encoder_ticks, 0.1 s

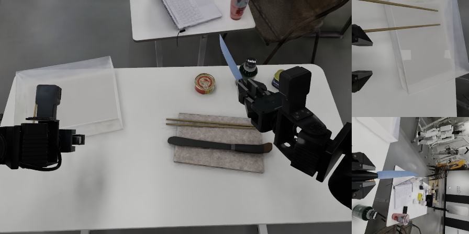R joints -8 -41 7 -133 -63 52 -24, 509 -178 330, 87 33 -37, 36 -93 0, 20. L joints -76 68 -95 -113 124 31 55, 458 275 175, 43 3 -90, -2 -100 -4, 43. Camera 145 -1 873, 47 -2 -88, -2 -100 0
1957,1576,2129,537,1329,2639,1778,20,1184,2822,967,763,3460,2396,2675,43

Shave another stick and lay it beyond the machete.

1957,1576,2129,537,1329,2639,1778,0,1189,2849,972,759,3504,2366,2701,44
